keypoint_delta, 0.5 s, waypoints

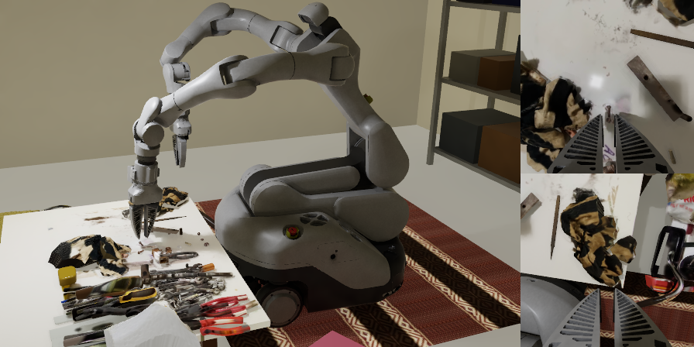R -297 701 2037, 0 100 0, -49 0 87, 21. L -370 800 1643, -12 99 -1, 81 10 58, 19. Base. Camera 844, 0 34 94, 100 0 0

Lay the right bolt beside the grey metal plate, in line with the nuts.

R500500500502500496498500504 L495507503503500502496499496 B500500500
